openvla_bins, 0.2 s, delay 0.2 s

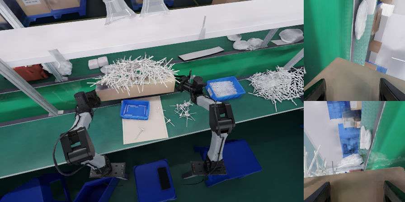R 160 -151 1009, -73 -49 47, 6 64 77, 55. L -378 -46 969, 2 -53 85, -19 -83 -52, 55. Camera 963, 0 -53 -85

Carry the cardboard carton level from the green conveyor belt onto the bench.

97 151 108 130 126 128 141 94 155 116 126 127 121 142
